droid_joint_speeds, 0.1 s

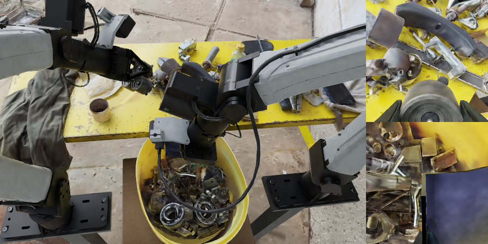R joints 72 87 50 -38 -1 -13, 93 5 50, 6 25 -97, 99 -10 4, 2. L joints -13 73 41 -16 43 7, 279 97 143, 32 -77 -56, -69 -59 42, 38. Camera -174 80 567, 56 -13 -82, -13 -99 6

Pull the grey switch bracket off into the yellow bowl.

[-0.01, 0.28, -0.08, 0.21, 0.00, -0.02, 1.00, 0.12, 0.04, 0.01, 0.08, 0.12, -0.29, 1.00]
